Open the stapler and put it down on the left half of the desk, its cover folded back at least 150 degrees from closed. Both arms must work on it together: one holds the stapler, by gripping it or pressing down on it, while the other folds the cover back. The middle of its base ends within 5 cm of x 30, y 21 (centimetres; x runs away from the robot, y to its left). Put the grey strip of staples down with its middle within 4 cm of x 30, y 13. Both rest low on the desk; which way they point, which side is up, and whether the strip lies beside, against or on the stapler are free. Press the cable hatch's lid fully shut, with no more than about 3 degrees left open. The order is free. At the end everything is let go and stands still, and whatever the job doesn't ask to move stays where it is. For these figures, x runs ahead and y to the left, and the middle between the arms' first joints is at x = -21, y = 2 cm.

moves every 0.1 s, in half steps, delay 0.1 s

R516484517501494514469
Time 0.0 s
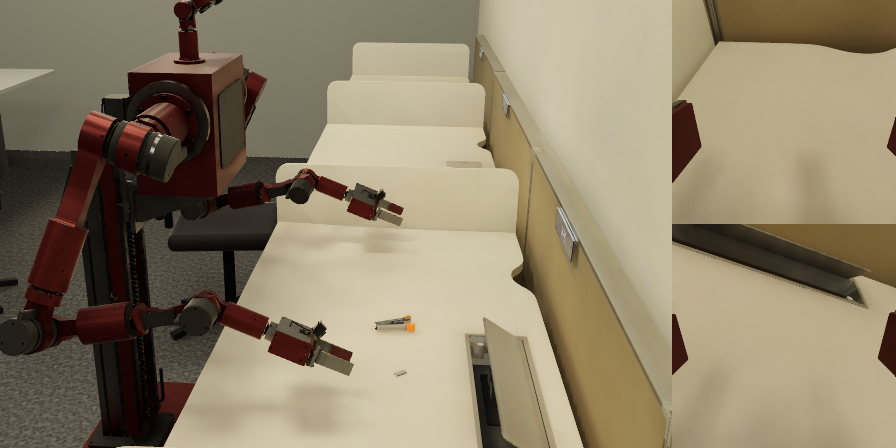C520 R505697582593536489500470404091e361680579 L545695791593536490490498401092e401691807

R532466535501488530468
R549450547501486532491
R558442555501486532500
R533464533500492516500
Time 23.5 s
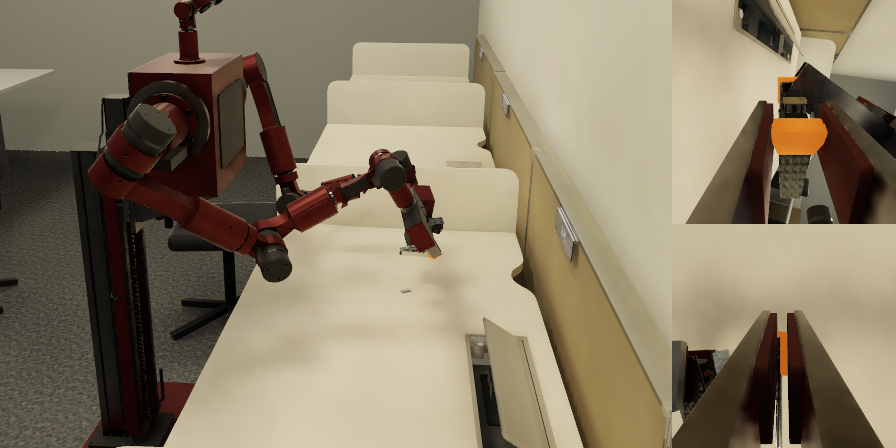C520 R559686694548584524506524403004e459661651 L554683703511525404511404476021e469681779

L477496516500494498500
L477496514500494498500
L477496514500494498500
L475496511500494498500
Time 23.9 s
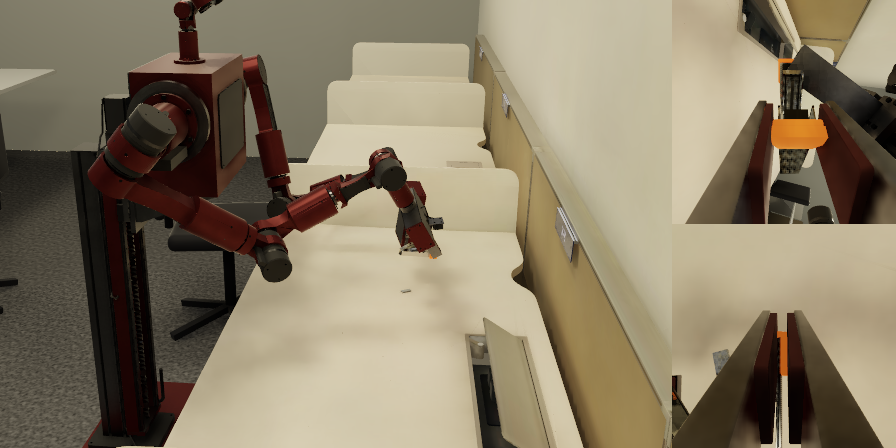C520 R559686694548584524506524403004e459661651 L550682707517525405511403476021e462684779

L473496509502494498500
L473496509502494498500
L473496507500494498500
L472496503500496498500
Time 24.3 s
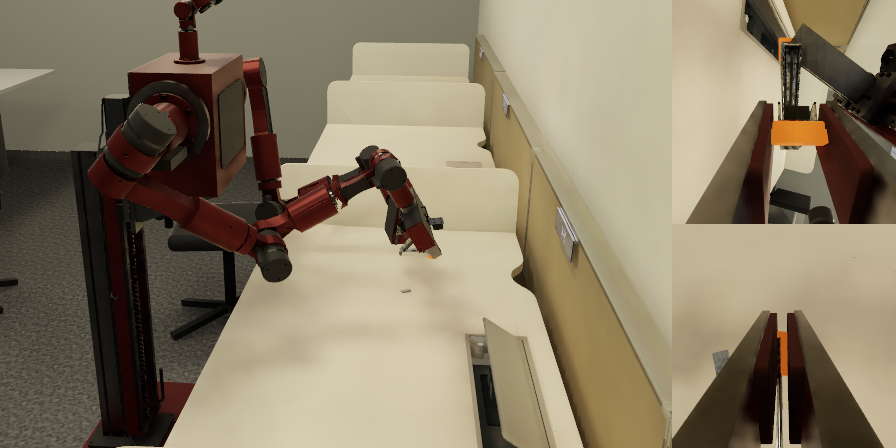C520 R559686694548584524507524403004e459661651 L545681709522526406511404476021e454687777

L472498501502496498500
L472498501502494498500
L470498501500494498500
L472498497500494498500
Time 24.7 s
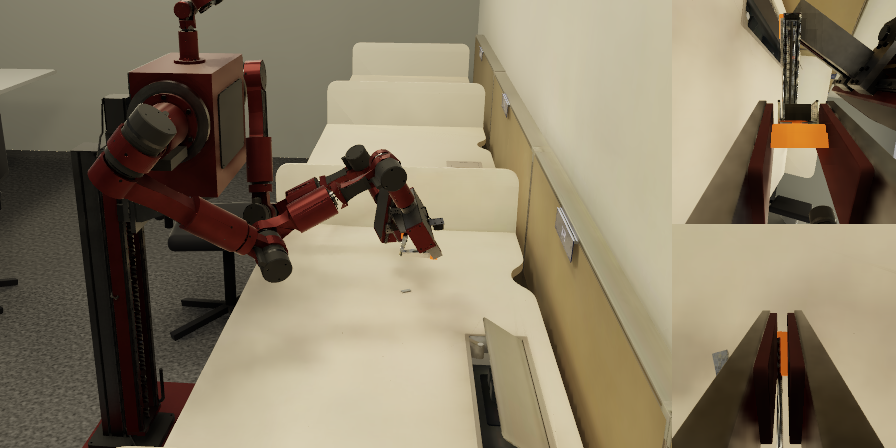C520 R559686693548584523507523403004e459661651 L539680710526526407510404476021e446689775

L473498493500494498500
L471500493500494498500
L471500493502494500500
L473502489502494500500
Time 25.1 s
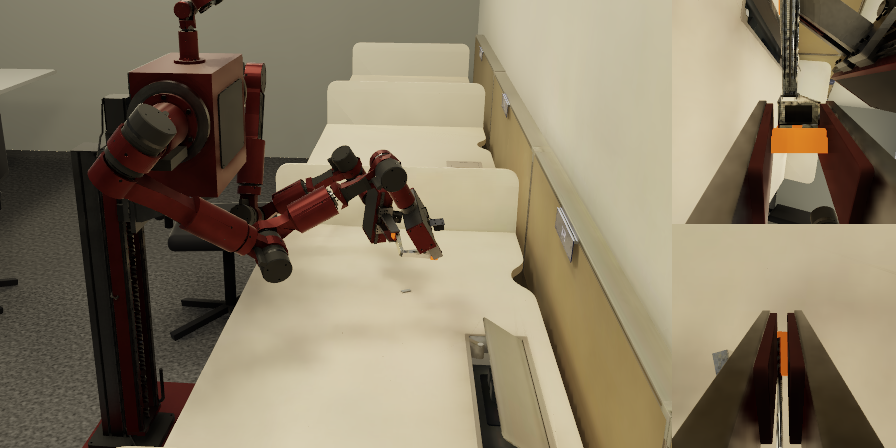C520 R559686693548584523506523403004e459661651 L533680709531526409510403476021e437689770

L475500486500494498500
L475500486500494498500
L474502484500494498500
L478502482500494498500
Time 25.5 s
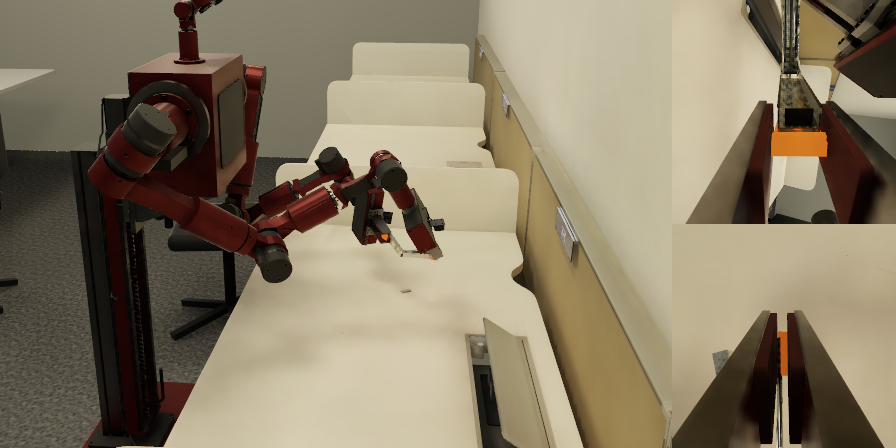C520 R559686692548585523506523403004e459661651 L528680706536526411511403476021e428688764

L480504480502494498500
L480504480502494498500
L480504482500494498500
L484504479500494498500
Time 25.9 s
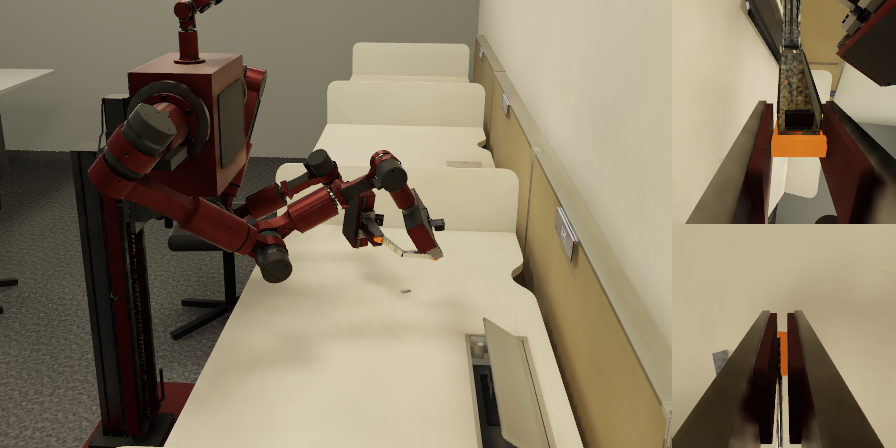C520 R559686692548584523506523403004e459661651 L523680702541526412510404476021e420686758

L486504475502494498500
L486504475502494498500
L486506477500494498500
L489506475500494498500
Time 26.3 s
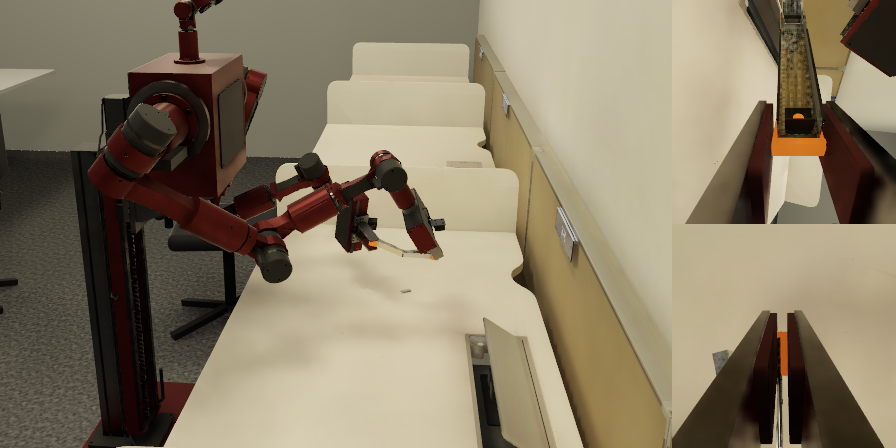C520 R560686692549584523506523403004e459661651 L520681697545526415510403476021e412682751

L493506475502492498500
L495506472502492498500
L495508474
L497506474500494500500
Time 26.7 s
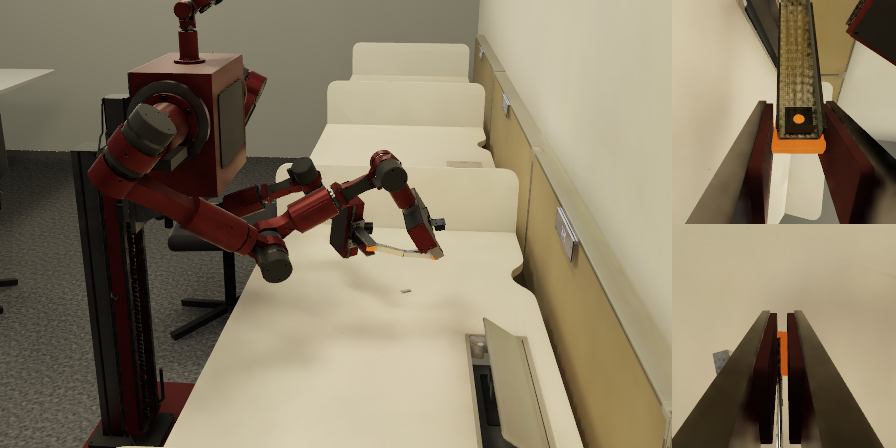C520 R560686692549584523506523403004e459661651 L519682691550526417510403476021e405678746

Re498500500 L501502486e486498499
L501504486500496498500
Re500500500 L501504488e493506511
L501504486502496498500
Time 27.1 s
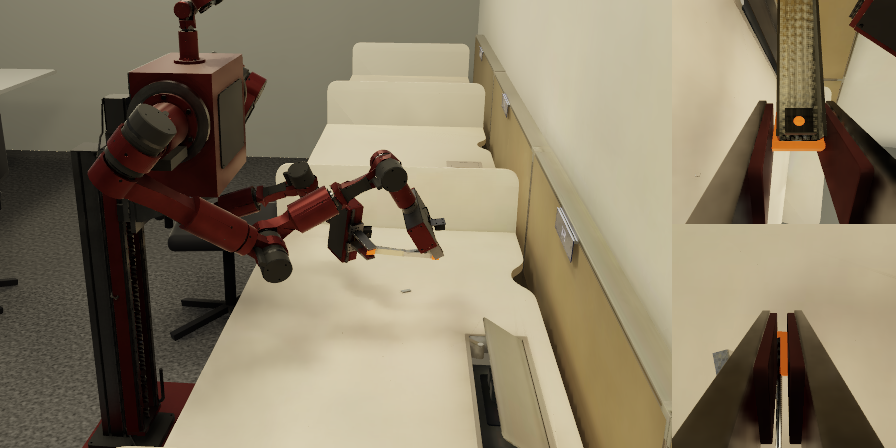C520 R560686692549584523506523403004e459661651 L519683687553525419511403477021e402676744

L504506480
L503504486502498500530
L500500496500498500530
L498500502500498500540
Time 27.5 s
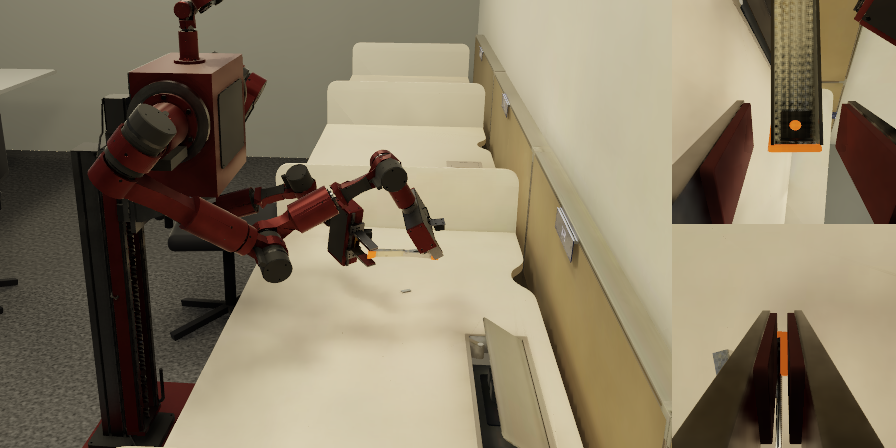C520 R560686692548584523506524403004e459661651 L519683684555525420510403476045e401675743

L498500502500500500540
L489488515500500500519e493506511
L481478528
L473472537
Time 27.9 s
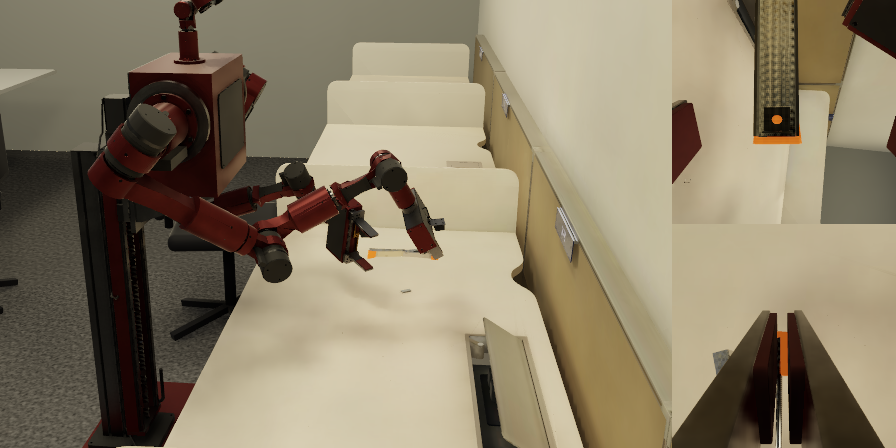C520 R560686692548584523506524403004e459661651 L518681686555525421510403477092e399675743

L468466543
L480480526
L497498506
hold
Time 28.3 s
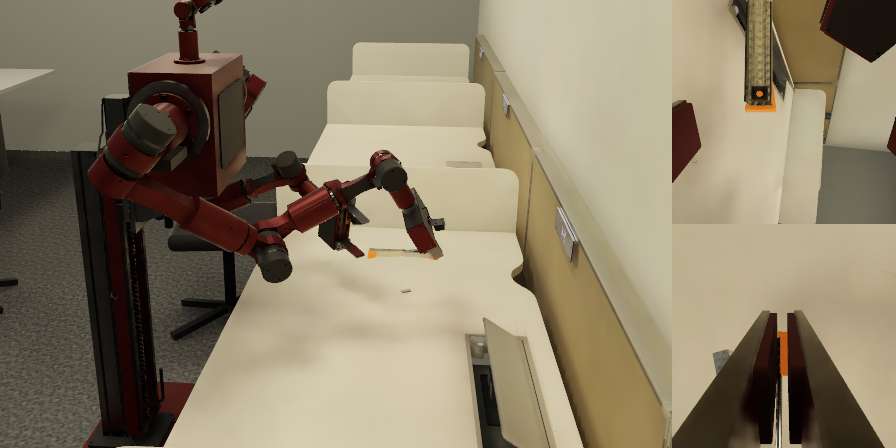C520 R560686692548584523506524403004e459661651 L514676693556525421510403477092e396675745

hold
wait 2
L513506525498494500500e497506512
L546518596496474498500e491518535
L576522681495450494500e484526558
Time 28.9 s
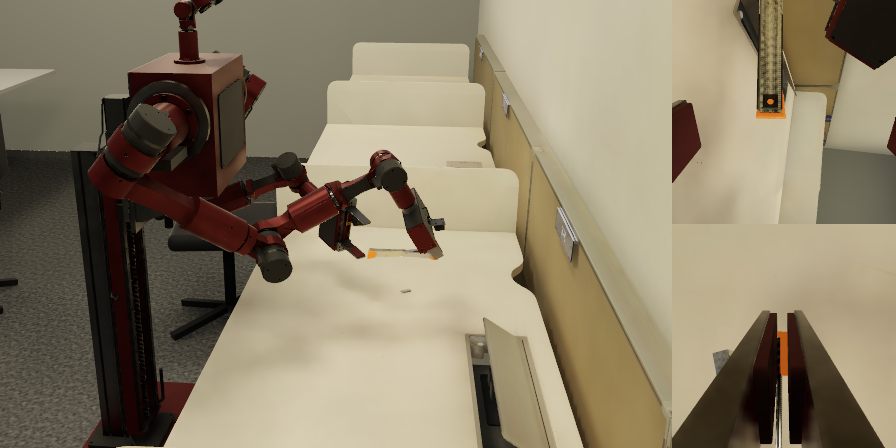C520 R560686692548584523506524403004e459661651 L516677698559524423512403478092e396676747

L586508743497438488500e481530574
L575484768498436482500e486530580
L550464738500446478500e489522567
L523468654500466484500e494512543
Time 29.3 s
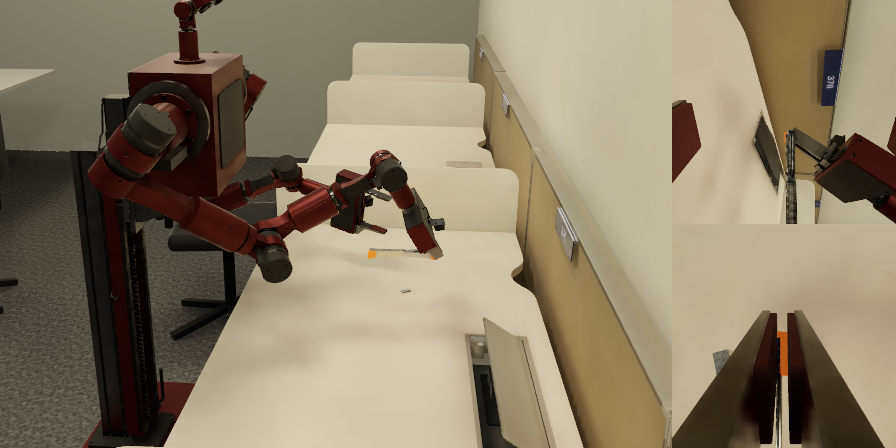C520 R560686692548584523506524403004e459661651 L533677749589514456509401486092e393682761

L506482556499488494500e500504516
L501498510
hold
hold
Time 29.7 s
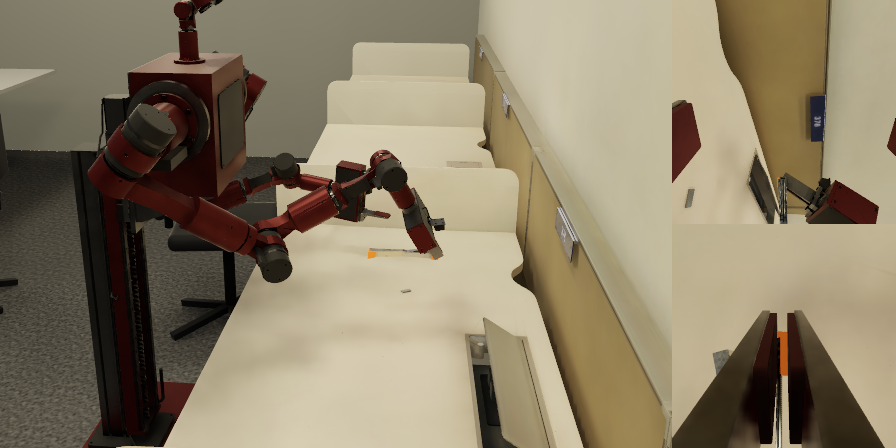C520 R560686692548584523506524403004e459660651 L535674763593510465506401487092e392683766

hold
R501504508e498500502
R505514528498494498497e499494508
R511528551493488495497e500488516
R509542571489484495497e500484522
R505552588487480493497e501478526
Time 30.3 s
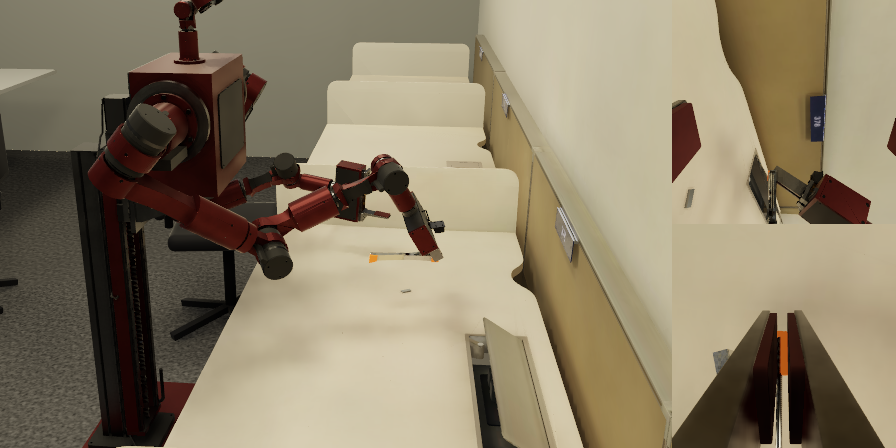C520 R561691700548584524512520403004e459659653 L535673763593510465506401487092e392683766

R497558597487476491497e497478528
R490560599487474489497e495476531
R481562596487474489497e495476529
R476556587489474491497e497478526
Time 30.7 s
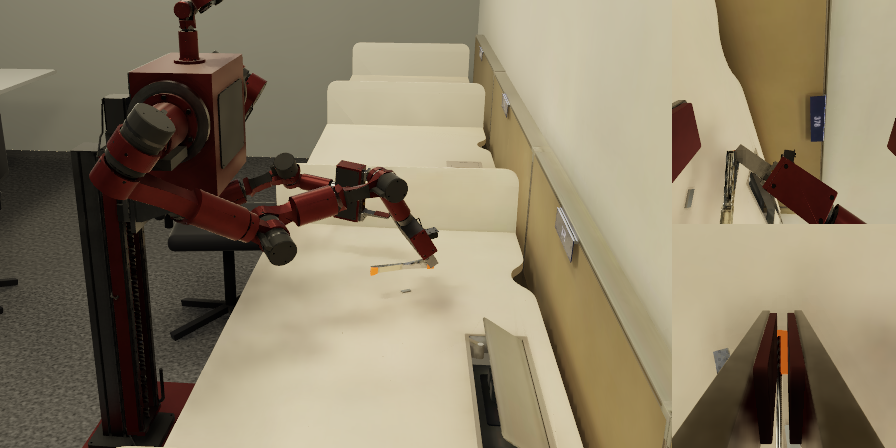C520 R559704721550583524531509405004e459654659 L535673763593510465506401487092e392683766

R471552571489478493497e496480522
R475538553491484493497e496486517
R485522532496490496497e497492508
R495506511e498498504
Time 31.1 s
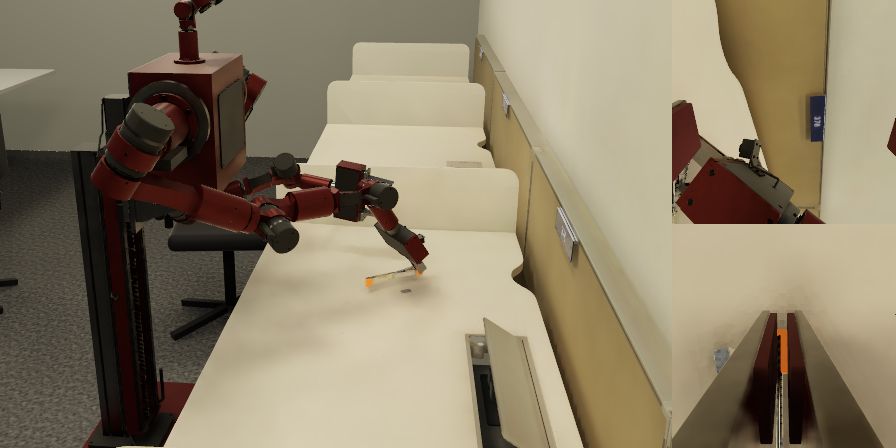C520 R554714735551582526545501411004e458650663 L535673763593510465506401487092e392683766

hold
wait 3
R500502500
R500506500
R500506500
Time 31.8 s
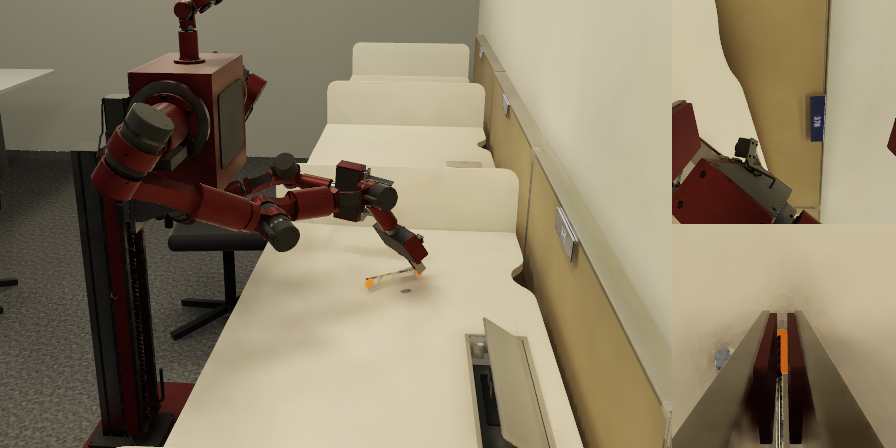C520 R554714736551582526546500411004e458650664 L535673763593510465506401487092e392683766

R500506500
R500506500
R500506500
R500506500
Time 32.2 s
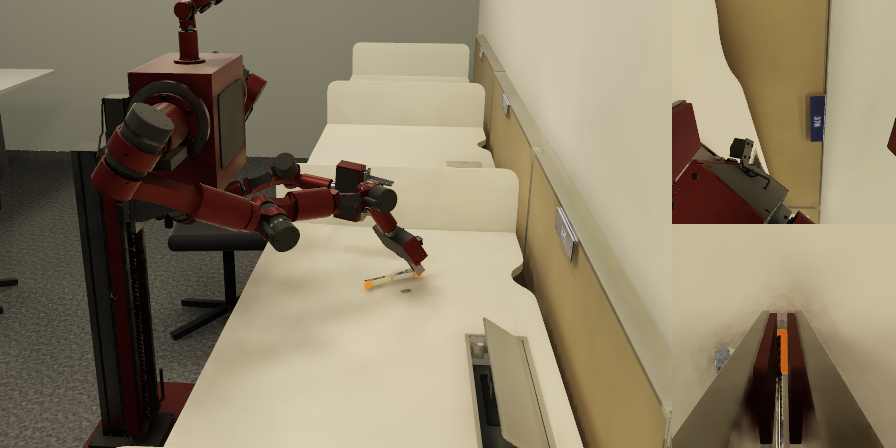C520 R554716736551582526546500411004e458650664 L535673763593510465506401487092e392683766

R500506500
R500506500
R500506500
R500506500
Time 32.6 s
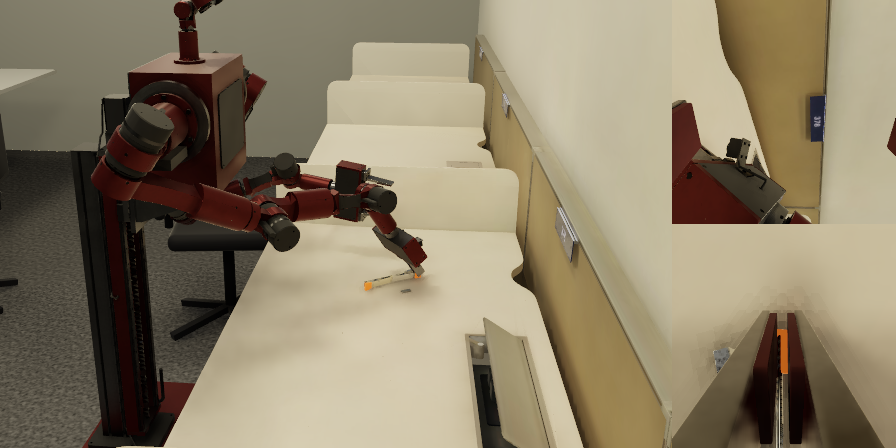C520 R554716736551582526546500411004e458650664 L535673763593510465506401487092e392683766

R500506498
R500506498
R500500500
R500500500
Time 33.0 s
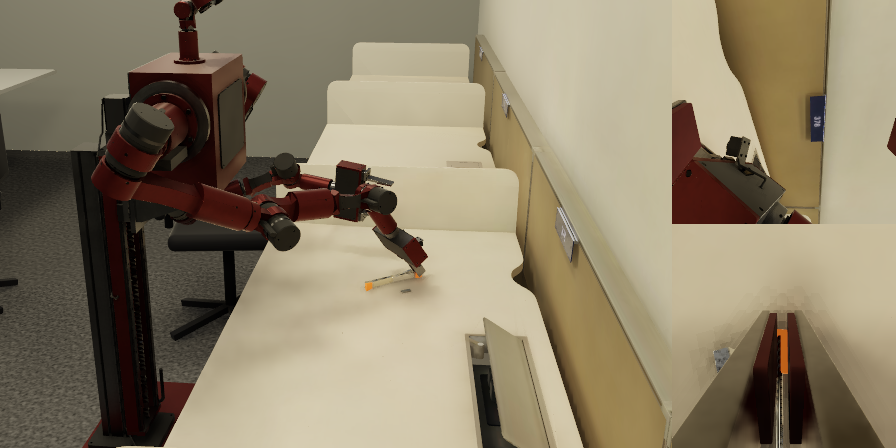C520 R554716737551582527546500411004e458650664 L535673763593510465506401487092e392683766

hold
hold
R500502500500500500514
R500502500500500500510
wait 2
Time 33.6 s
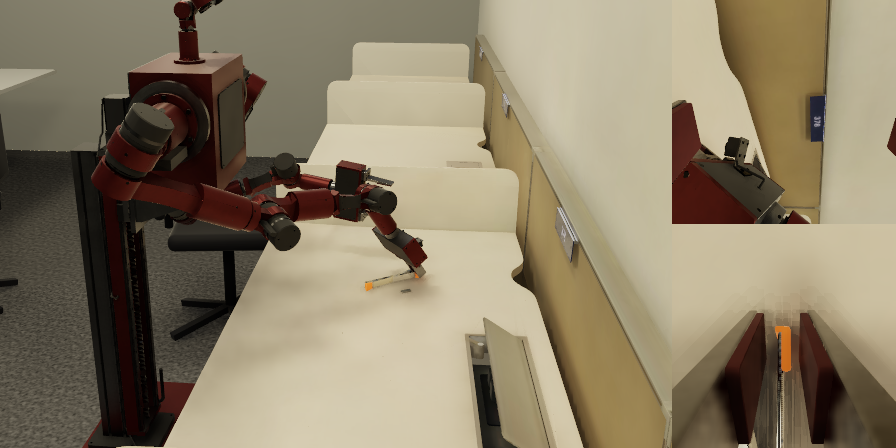C520 R554717737551582527546500411015e459649664 L535673763593510465506401487092e392683766

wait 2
R502490500
R504480504
R506468503
R506460503
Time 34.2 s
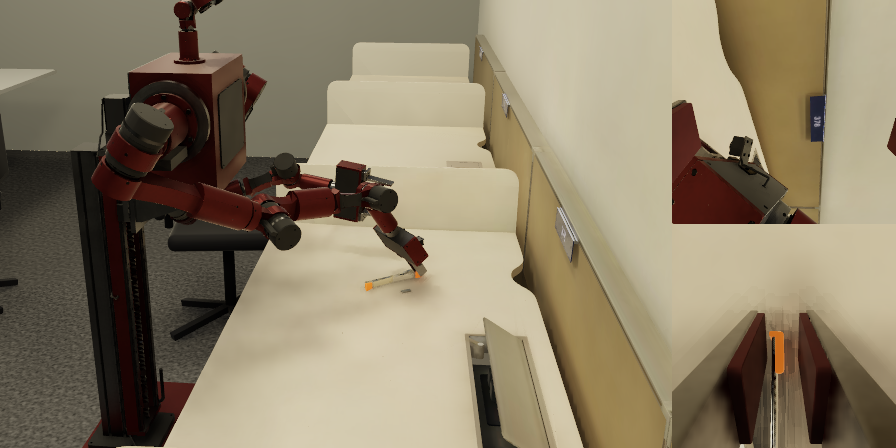C520 R555715736551582526546500411015e459649664 L535673763593510465506401487092e392683766

R509452487500516498500
R513448469502532496500
R517448448502534496500
R521448430500534496500
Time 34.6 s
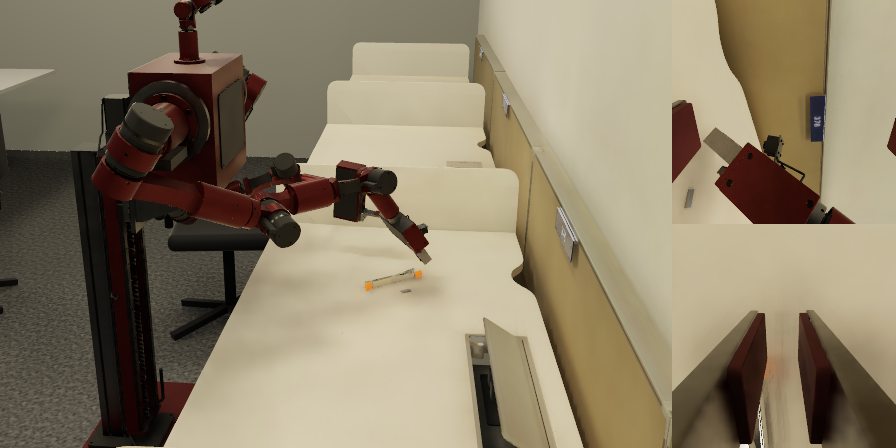C520 R557704731556581518531500405014e458648665 L535673763593510465506401487092e392683766

R514470456500520498500
R503494492
hold
hold
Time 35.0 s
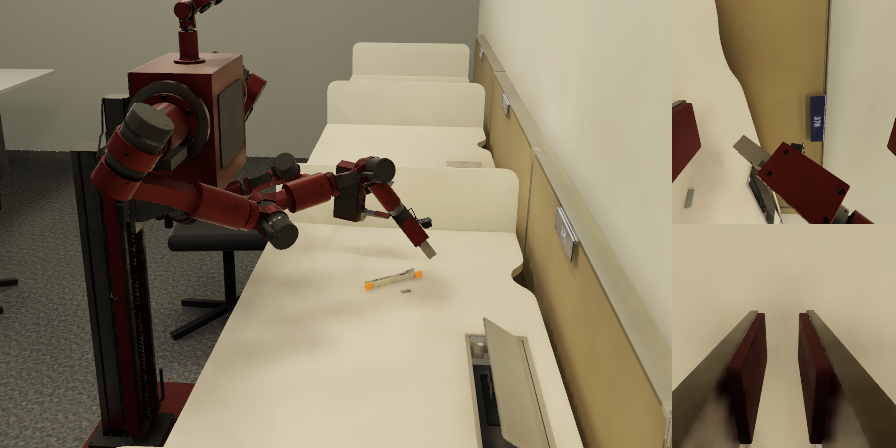C520 R559698725559580512520500402014e457649665 L535673763593510465506401487092e392683766

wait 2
R511500485e506502495
R538500442502502502500e514508479
R573502382504506504500e526516459
R597504322504512502500e534524440
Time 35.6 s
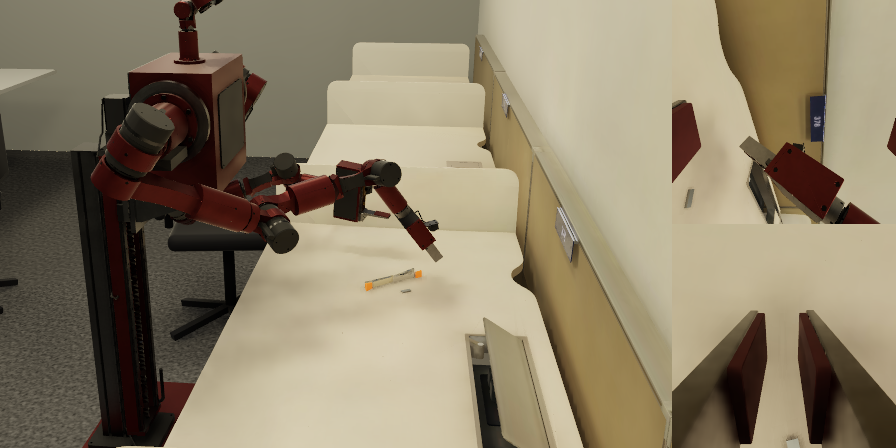C520 R565698716558581512519501402014e459651662 L535673763593510465506401487092e392683766

R604508271504516500500e537530426
R596512233502518498500e534530418
R577512217500522496500e530528417
R550512230496522496500e524524421
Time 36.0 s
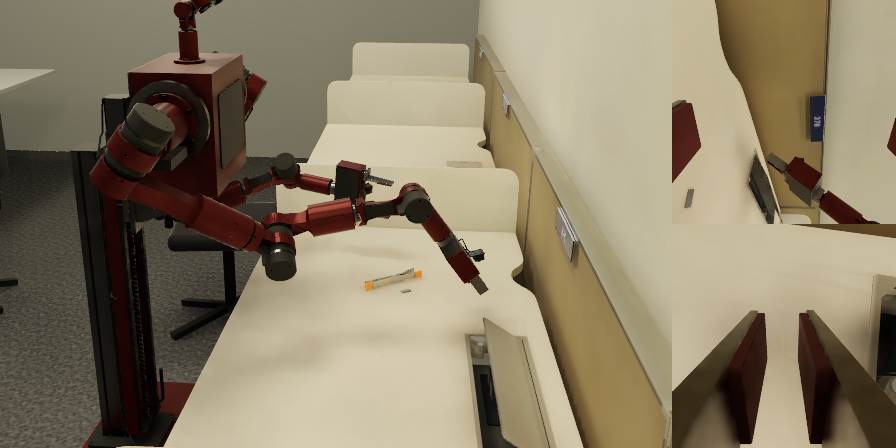C520 R586700665560580507508502400014e466656647 L535673763593510465506401487092e392683766

R525510281496516498500e518518436
R511506362498510498500e510512461
R503502447e503504486
R499500492
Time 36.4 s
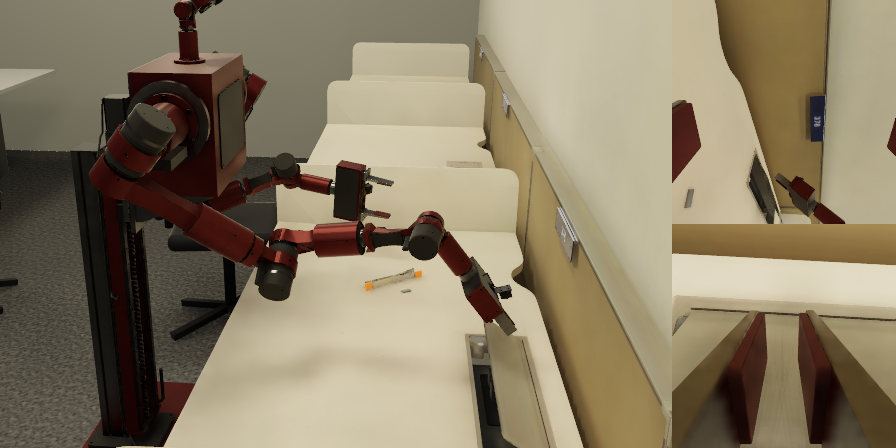C520 R591701625561579498497500400014e470660635 L535673763593510465506401487092e392683766

hold
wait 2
R494506503
R488510503
R486512503
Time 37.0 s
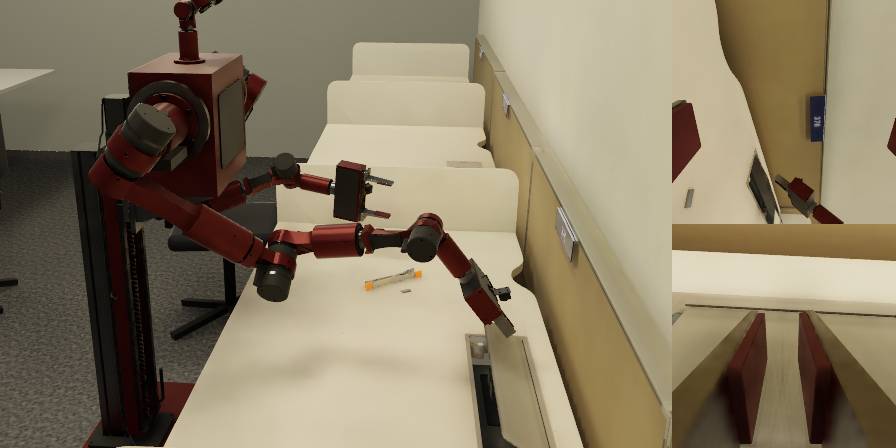C520 R590702625561579498497500400014e469661635 L535673763593510465506401487092e392683766

R490510503
R490512503
R488514501
R488514501
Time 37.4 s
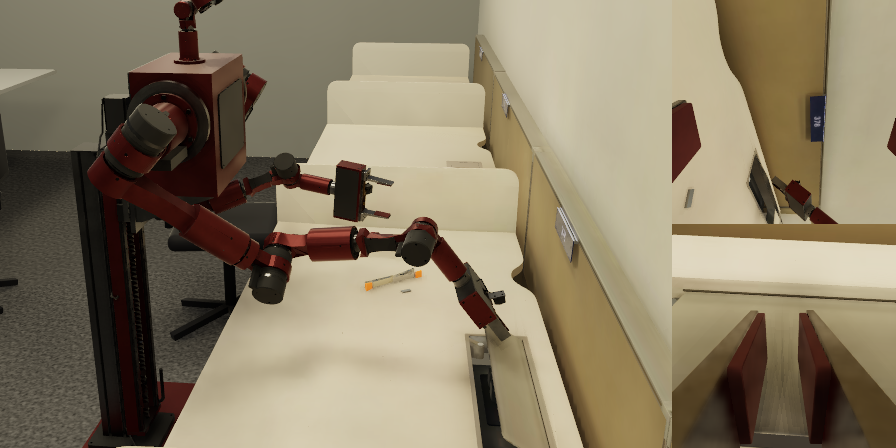C520 R588705625561579498497500400014e466663636 L535673763593510465506401487092e392683766

R492510501
R492512501
R492514503
R490516501
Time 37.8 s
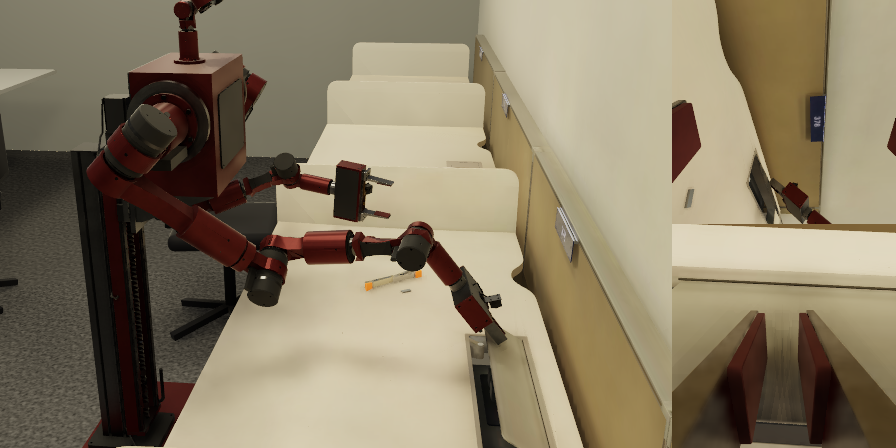C520 R586707625562578498497500400014e464664637 L535673763593510465506401487092e392683766

R492514501
R494514503
R494516501
R494518501
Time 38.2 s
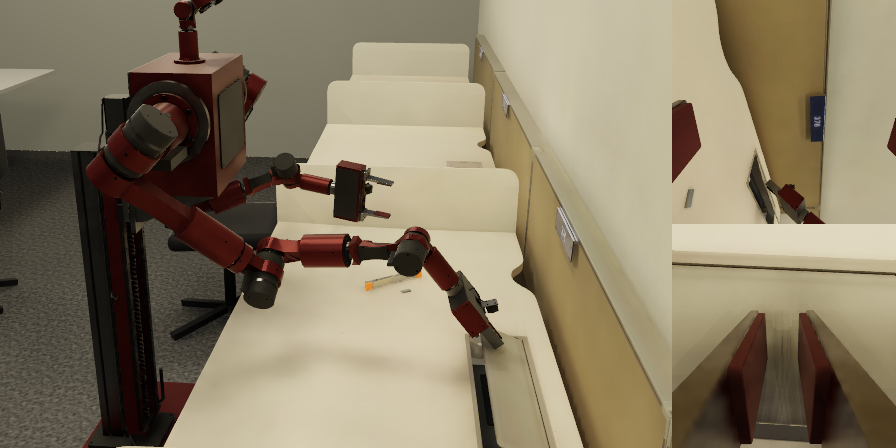C520 R585710626562578498497500400014e462666637 L535673763593510465506401487092e392683766

R496514500
R496516500
R496518500
R496520500
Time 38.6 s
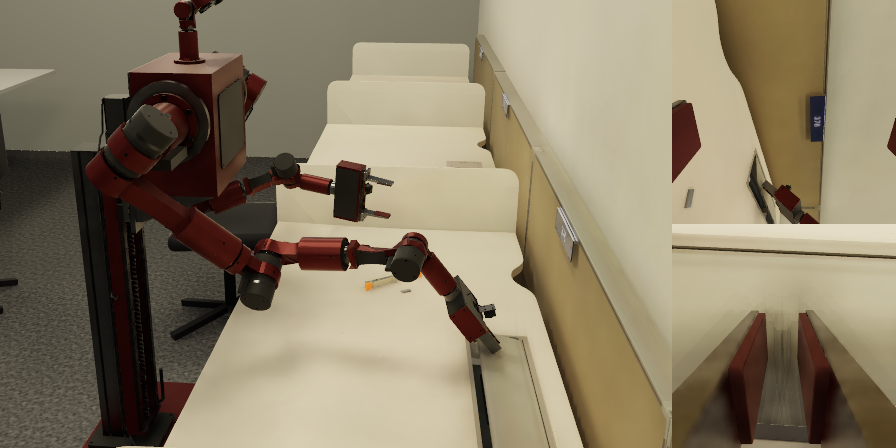C520 R584713626562578498497500400014e461667637 L535673763593510465506401487092e392683766

R498514500
R498508502
R498506500
R500504500
